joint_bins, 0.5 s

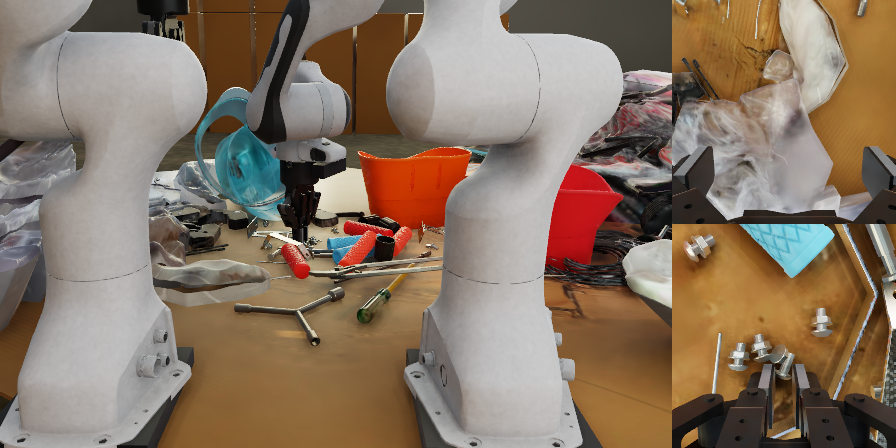R joints 21 34 4 -117 -4 150 100, 537 29 21, 0 0 -100, -89 46 0, 11. L joints -1 -41 0 -153 0 113 45, 334 216 323, 2 1 -100, -100 2 -2, 85. Camera -678 -49 408, 96 1 -29, 1 -100 0

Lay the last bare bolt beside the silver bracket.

124 97 128 112 132 111 119 1 128 128 128 128 128 128 128 255
